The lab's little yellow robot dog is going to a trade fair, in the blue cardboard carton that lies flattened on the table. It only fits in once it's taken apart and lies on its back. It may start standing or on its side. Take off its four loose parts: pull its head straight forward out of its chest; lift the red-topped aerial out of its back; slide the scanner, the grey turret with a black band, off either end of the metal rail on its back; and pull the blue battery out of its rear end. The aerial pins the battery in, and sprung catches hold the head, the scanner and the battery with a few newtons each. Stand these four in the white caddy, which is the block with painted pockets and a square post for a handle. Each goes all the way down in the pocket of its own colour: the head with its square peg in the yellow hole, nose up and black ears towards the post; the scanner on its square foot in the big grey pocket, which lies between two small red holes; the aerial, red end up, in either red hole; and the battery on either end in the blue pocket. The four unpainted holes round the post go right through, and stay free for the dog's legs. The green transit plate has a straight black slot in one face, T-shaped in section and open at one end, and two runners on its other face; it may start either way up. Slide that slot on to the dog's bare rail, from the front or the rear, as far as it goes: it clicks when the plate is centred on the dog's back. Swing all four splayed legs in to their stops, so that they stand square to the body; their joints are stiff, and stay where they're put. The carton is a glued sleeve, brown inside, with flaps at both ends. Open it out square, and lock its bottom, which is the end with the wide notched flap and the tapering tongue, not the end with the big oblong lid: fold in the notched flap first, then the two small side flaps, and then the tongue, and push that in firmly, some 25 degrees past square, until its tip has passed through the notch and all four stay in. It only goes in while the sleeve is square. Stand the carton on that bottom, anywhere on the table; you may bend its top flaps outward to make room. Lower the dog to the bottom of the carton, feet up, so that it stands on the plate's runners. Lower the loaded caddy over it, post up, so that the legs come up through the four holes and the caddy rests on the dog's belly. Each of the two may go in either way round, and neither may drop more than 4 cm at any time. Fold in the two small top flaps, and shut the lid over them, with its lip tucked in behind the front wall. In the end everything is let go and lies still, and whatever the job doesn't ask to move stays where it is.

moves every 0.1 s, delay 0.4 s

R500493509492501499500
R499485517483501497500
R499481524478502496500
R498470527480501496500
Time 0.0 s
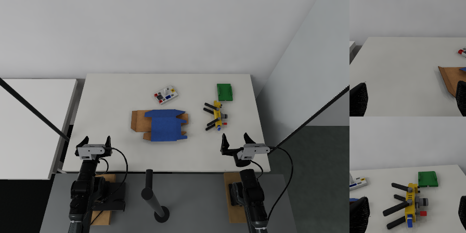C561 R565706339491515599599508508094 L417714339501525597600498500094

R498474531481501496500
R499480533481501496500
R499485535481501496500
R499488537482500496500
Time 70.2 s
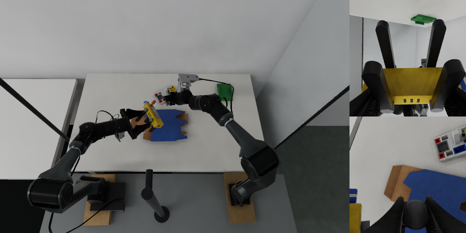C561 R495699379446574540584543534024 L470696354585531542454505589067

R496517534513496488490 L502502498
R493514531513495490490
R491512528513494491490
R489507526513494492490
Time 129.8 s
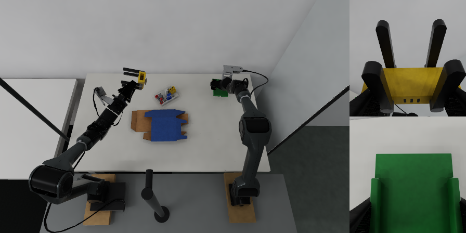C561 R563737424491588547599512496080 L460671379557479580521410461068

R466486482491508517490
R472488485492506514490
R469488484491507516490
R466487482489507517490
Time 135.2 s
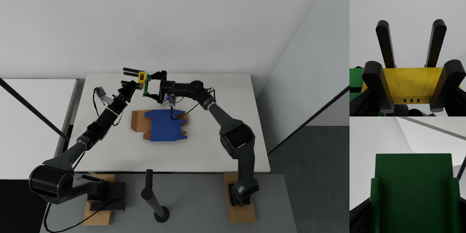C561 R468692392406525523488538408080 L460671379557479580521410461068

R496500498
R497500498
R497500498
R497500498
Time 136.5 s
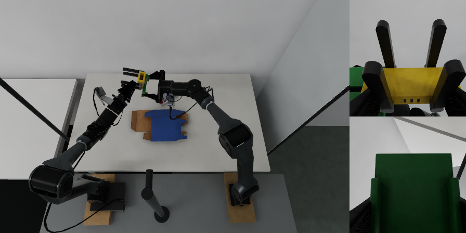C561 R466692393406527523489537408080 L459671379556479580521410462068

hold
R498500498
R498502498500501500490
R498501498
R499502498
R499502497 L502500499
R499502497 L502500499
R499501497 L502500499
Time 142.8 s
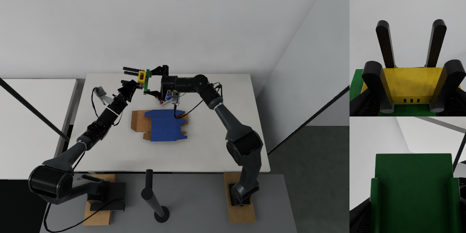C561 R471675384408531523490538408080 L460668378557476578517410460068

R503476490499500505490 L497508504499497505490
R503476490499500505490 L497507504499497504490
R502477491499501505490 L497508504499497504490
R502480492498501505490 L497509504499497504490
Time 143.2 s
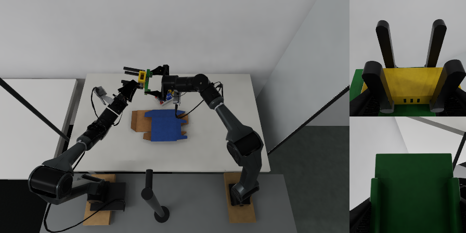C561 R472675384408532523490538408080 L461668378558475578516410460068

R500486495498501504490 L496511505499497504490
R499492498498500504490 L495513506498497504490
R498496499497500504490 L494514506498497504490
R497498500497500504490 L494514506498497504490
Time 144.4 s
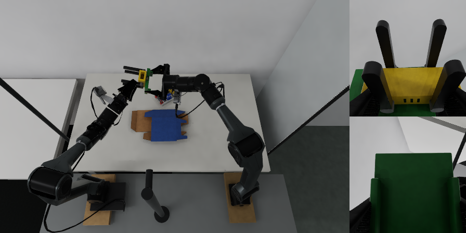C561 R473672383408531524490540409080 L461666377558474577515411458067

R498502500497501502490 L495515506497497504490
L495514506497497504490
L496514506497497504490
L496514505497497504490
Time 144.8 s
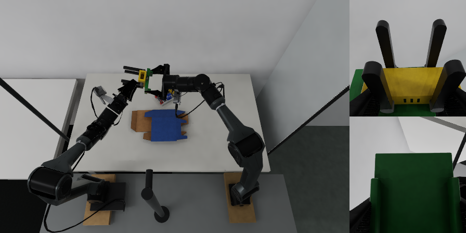C561 R472673383408530524489540409080 L461666377558474577516411458067

L496513505498497504490
L496513505498497504490
L496513505498497504490
L496513505498497504490
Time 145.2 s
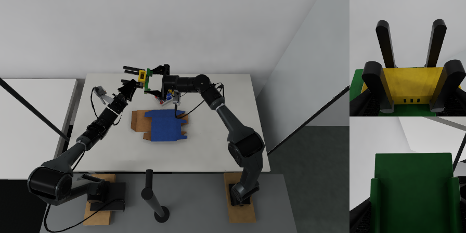C561 R472673384407529524488539408080 L461666377558474577516410458067

L496513505498497504490
L496513505498497504490
L496513505498497504490
L496513505498497504490
R500500500503500499490 L496514506498497504490
R500499501506501498490 L496516506498497505490
R500499502506501499490 L496516506498497505490
R501499502506501499490 L496516506498497504490
R501497500504500498490 L496516506498497504490
R502494499502499498490 L496515506498498504490
R502494499 L496515506498498504490
R502495499 L496516506498497504490
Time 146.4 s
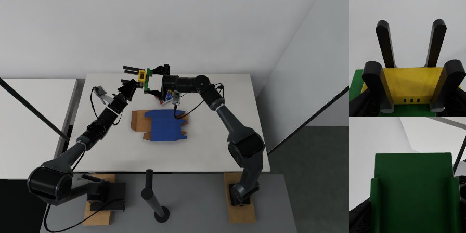C561 R472673384408528525487538408080 L461666377558474577516410459067

R501493498504499500490 L496517507497497505490
R502490497505500500490 L496517507498497505490
R502491498505500500490 L496517507497497505490
R502491498505500500490 L496517507498497505490
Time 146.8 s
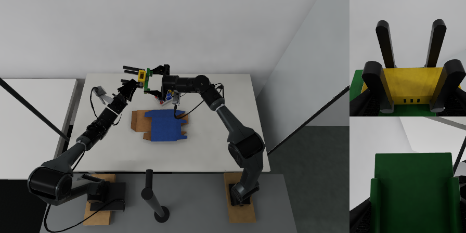C561 R472673383408529525487538409080 L461666377558474577515410458067

R502492498503499500490 L496517507497497505490
R501492497502499500490 L496517507497497505490
R501492497 L496517507497497505490
R501492498 L496517507497497505490
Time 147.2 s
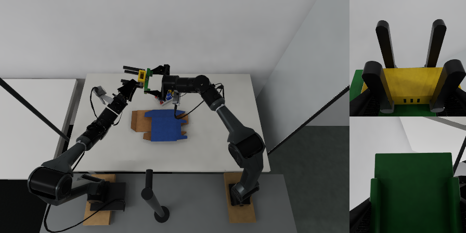C561 R472672383408529526487538409080 L461666377558474577515411458067

R501492498 L496517507497497505490
R501492498 L496517507497497505490
R501491497 L496517507497497505490
R501492498 L496517507497497505490
R501493498 L496518507497497505490
R501494498 L495518507497497505490
R500495498 L495519507497497505490
R500496499 L495519507497497505490
R501496499 L496519508497496505490
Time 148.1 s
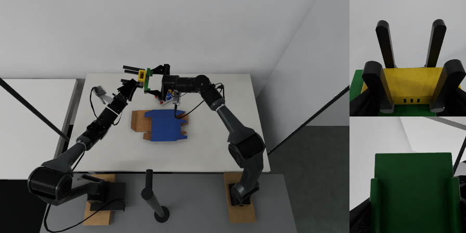C561 R472672383408529526487539409080 L461665377558473577514411458067

R501497499 L496520508496496506490
R500498499 L496521508496497506490
L495521508496497506490
L495521508496496506490
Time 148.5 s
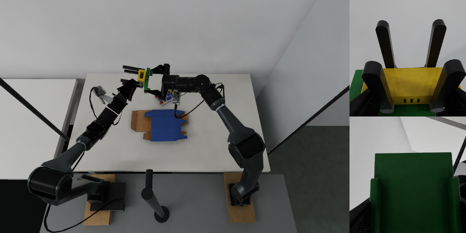C561 R472671383408529526487539409080 L461665377558472576514411457067

R500500500 L500500500500500500490
hold
L499502501
R499504501 L499506502
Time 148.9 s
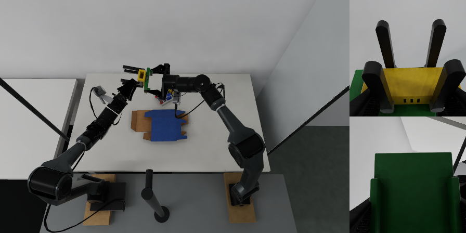C561 R472671383408529526487540409080 L461665377558472576514411456067

R499506502 L499508503
R499506502 L498509503
R497503501500501498508 L498509503
R496501500501501496500 L499508503
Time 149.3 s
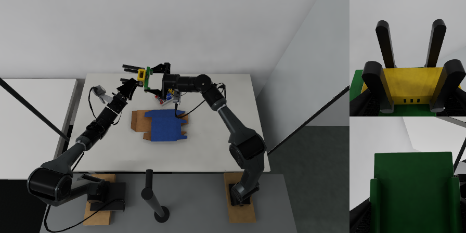C561 R473669383408528526487541410080 L462663376559470575513412455067

R499502503500503495500 L499509503
R501508505503503492500 L499510504497499501490
R500511506504502492500 L498512505497499502490
R500511506504502494500 L498512505497498502490
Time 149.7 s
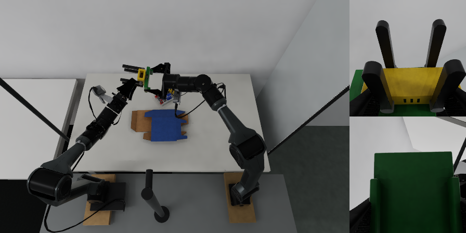C561 R473668382407528526486539409080 L462662376559470575513412455067

R499511506504501495500 L498512505497498502490
R499510507504501495500 L498512505497498502490
R499511507504501495500 L498512505497498502490
R499510507504501495500 L498512505497498502490
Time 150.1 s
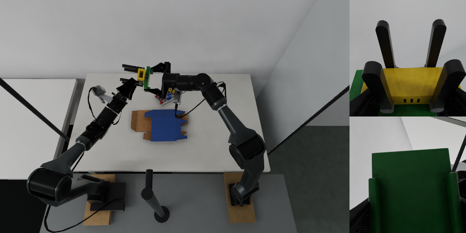C561 R473667382409531527486538408081 L462662376559469575512412454067

R499510506504501496500 L498512505497498502490
R499509506504501496500 L498512505496498502490
R499508506503501497500 L498511505496499501490
R499507505503500498500 L498511505496499500490
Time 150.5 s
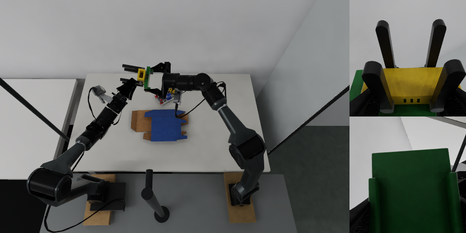C561 R473667382409531527486538409081 L462662376559469575512412454067

R500505504 L498510505496499500490
R501504504 L499508504496500499490
R501502504 L500502501498501498490
R502506506 L503483494503503494490
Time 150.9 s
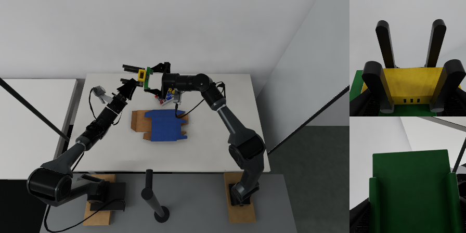C561 R473668382410533528486539409081 L462662376559470575515413453067

R502505506 L504483493504504494490
R502505506 L503484494504503495490
R502504505 L503484494504503495490
R502504505 L503485494504503496490
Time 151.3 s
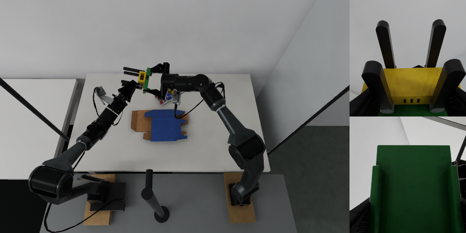C561 R472668381409532527487539409080 L460669379557478579521411460067

R502504504 L503486495504502496490
R501505503 L503487495504502497490
R501506503 L503488495503502498490
R501507503 L502490496503502498490
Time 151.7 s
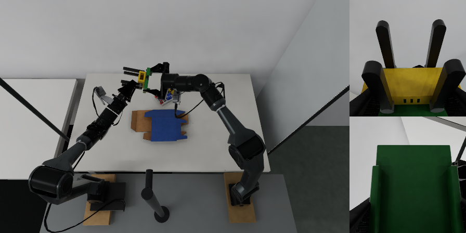C561 R472667381409532527487541410080 L460669379557478579519410461067

R500507503 L502491496503502498490
R500508503 L502492496502502498490
R500508503 L502493497
R500508502 L501497498
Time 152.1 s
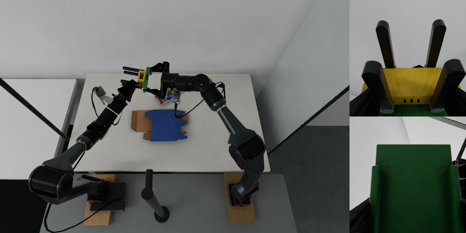C561 R472666381409531527487542410080 L460668378557476579518410460067

R500507501 L500503500
R500505501 L499506501499498503490
R500502500 L499506502499498503490
L499506502499498502490
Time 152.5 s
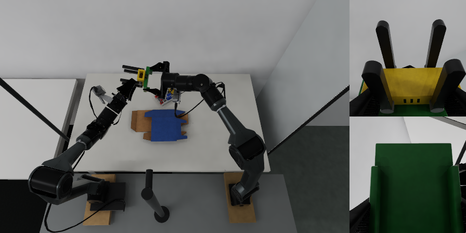C561 R472666381409531528487542410080 L461665377558472577513411457067

R500499498 L499506502
R500499498 L499506502
R500499498 L499505502
R500498498 L499505502
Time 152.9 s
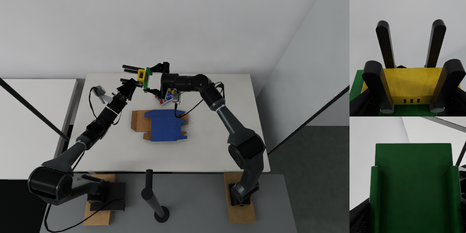C561 R472668382409532528487542410080 L461664377558472576514411456067

R500498498 L499504502
R500498498 L498504502
R500498498 L498504502
R500498499 L498503502
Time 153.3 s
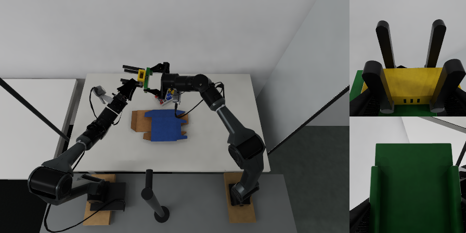C561 R472669382410532528487542410080 L461665377558472576514411456067

R500498499 L499503502
R500498499 L499503502
R500498499 L499502501
R500498499 L499502501
R500498499 L499502501
R500498499 L499502501
R500498499500500500490 L499502501
R500498499 L499502501
R500498499
R500498499
R500498499
R500487494502500500490
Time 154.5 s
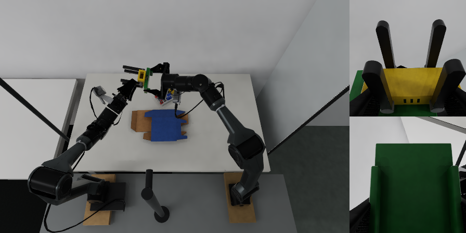C561 R472669382410533528487541410080 L461665377558472577514411457067

R501476489503501499490
R503475490504502498490
R505475492504503498490 L500502501
R506477494504502500490 L500505503500499503490
R507477495503502501490 L499506503500499504490
R505475492502500503490 L498506503500498504490
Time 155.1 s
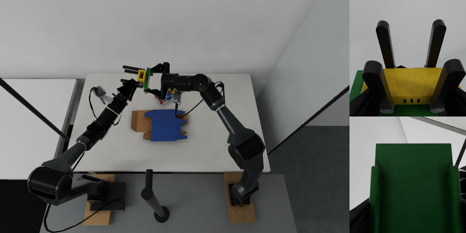C561 R473668382411535528487541410080 L461664376558471576512411457067

R502473488501498505490 L498506504499498504490
R501472487501498506490 L498507504499498504490
R500470485502498506490 L498508504499498504490
R502471486502500504490 L497509504499498504490
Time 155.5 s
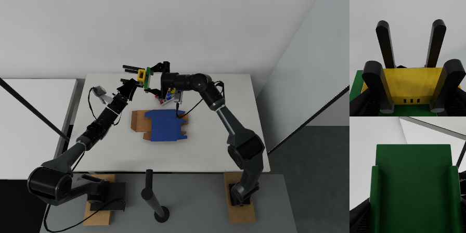C561 R473667381413538530488542410080 L462663376559470575511411456067

R504473487502502502490 L497509504498498504490
R504473488502502503490 L497510505498497504490
R504474490502501504490 L497511505498497504490
R503474490501500506490 L496510505498497505490
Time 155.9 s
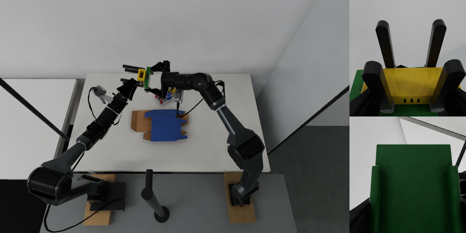C561 R473666381413539529489543410080 L462662376559469575510411455067

R503474489500499507490 L496510505498497504490
R502474489500499507490 L496511506498497504490
R502474489500499507490 L496511506498497504490
R502474489500499507490 L496511506498497504490
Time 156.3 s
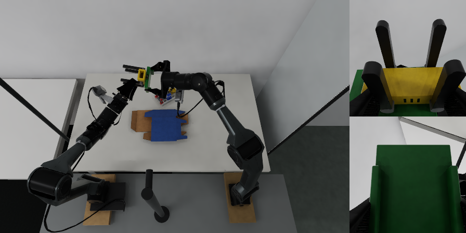C561 R474666380414540530489543410080 L462662375559469574510411455067

R502474489500499507490 L496510506498497504490
R502475489500500507490 L496511506498497504490
R501476489500500507490 L496511506498496504490
R501476489500500506490 L496511506498496504490
R501478490500500506490 L496511506498497504490
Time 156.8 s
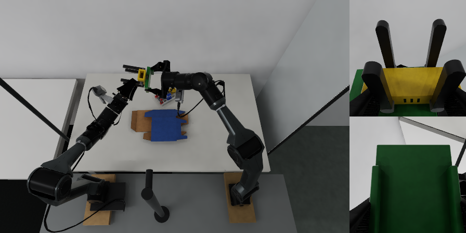C561 R474665380413540530489543410080 L462662375560469574510411455067

R501481492500500505490 L495513507497497504490
R500484493499500505490 L495515508497496504490
R499486494499500504490 L494517508496496505490
R499487494499501504490 L494517508496496505490
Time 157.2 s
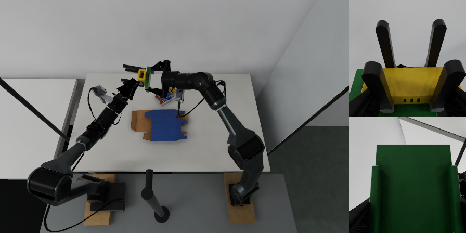C561 R474664380413539529490544411080 L463661375560468574509412454067

R499487494499501504490 L494518509496496505490
R499487494499501504490 L494518509496496505490
R499487495499501504490 L494518509496496505490
R499488495499501504490 L494518509496495505490
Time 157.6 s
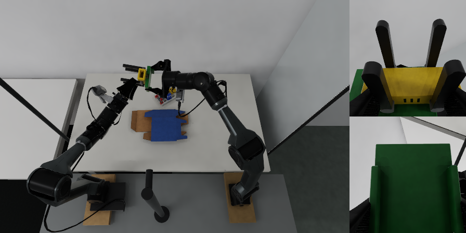C561 R474663379413539529490544411080 L463660375560467573508412453067

R499487495499501504490 L494518509496495505490
R499487495499501504490 L494518509496496505490
R499488495499501504490 L494518509496496505490
R499488494499501504490 L494518509496495505490
R500488495499501504490 L494518509496495505490
R500489496499501504490 L494519509496495505490
R500489496499501504490 L494519509496495506490
R499490496499501504490 L494519510496495506490
R499490496498501504490 L494520510496495506490
R499490496498501504490 L494520510496495506490
R499490496498501504490 L493520510496495506490
R499490496498501504490 L493520510496495506490
R499490496498501504490 L493520510496495506490
R499490496498501504490 L493520510496495506490
R499490496498501504490 L493520510496495506490
R499490496498501504490 L493520510496495506490
R499491496498501504490 L494520510496495506490
R499491496498501504490 L493520510495495506490
R499491497498501503490 L493520510495495506490
R499491497498501503490 L493520510495495506490
R499492497498501504490 L493521510495495506490
R499493497498501503490 L493522511495495506490
R499493498498501503490 L494522511495495506490
R499493498498501503490 L494522511495495506490
